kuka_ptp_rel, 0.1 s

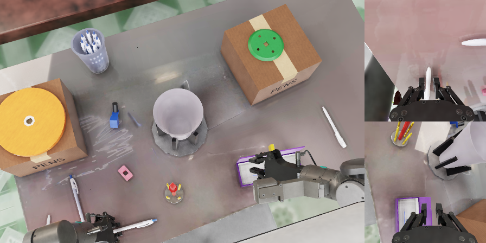R joints 8 71 -80 -117 -1 16 -13, 217 -157 140, 50 47 -73, 86 -17 48, 17. L joints 23 17 3 -91 -124 6 68, 188 199 13, -2 -35 -94, 100 -6 0, 16. Camera 117 51 1045, 27 -9 -96, -32 -95 0

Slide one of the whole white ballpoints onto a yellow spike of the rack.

R: PTP_REL {A1 0.40, A2 -0.08, A3 0.36, A4 -0.42, A5 -0.30, A6 -1.38, A7 -0.29}
R: GRIP(17.6)
L: PTP_REL {A1 -0.09, A2 0.17, A3 0.37, A4 0.08, A5 -0.05, A6 -0.20, A7 -0.13}
L: GRIP(15.6)
